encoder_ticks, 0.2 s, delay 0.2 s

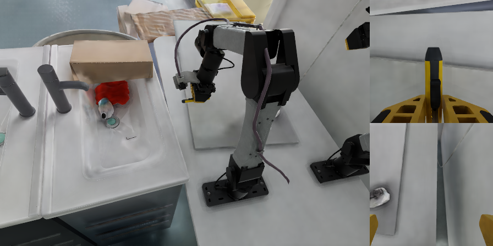R joints -13 77 98 -84 -6 -12, 275 -240 310, 45 1 -89, 1 -100 -1, 94. L joints 3 108 80 -68 -12 -86, 323 247 79, -10 21 -97, 99 -1 -10, 14. Camera -171 467 663, 55 -22 -81, -22 -97 11
1902,2929,3163,1087,1977,1917,94,2086,3277,2962,1276,1914,1065,14

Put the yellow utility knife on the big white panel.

1902,2929,3163,1087,1977,1917,94,1980,3329,3027,1266,1916,937,0
